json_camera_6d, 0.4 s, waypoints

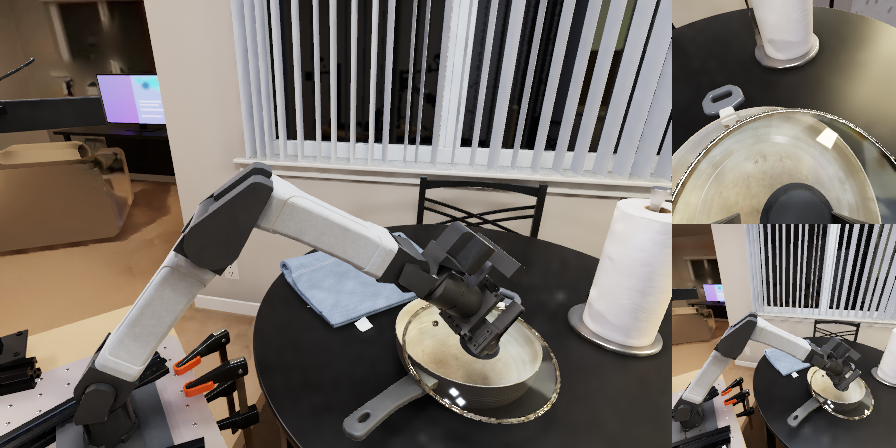R 246 192 668, 72 39 58, 36 50 -79, 74. Camera 563, -1 -92 -40
{"arm": {"position": [0.246, 0.192, 0.668], "rotation": [0.595, -0.774, -0.216, 0.364, 0.499, -0.786], "gripper": 0.074}}

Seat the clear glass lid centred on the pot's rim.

{"arm": {"position": [0.249, 0.169, 0.641], "rotation": [0.613, -0.731, -0.299, 0.326, 0.579, -0.748], "gripper": 0.074}}
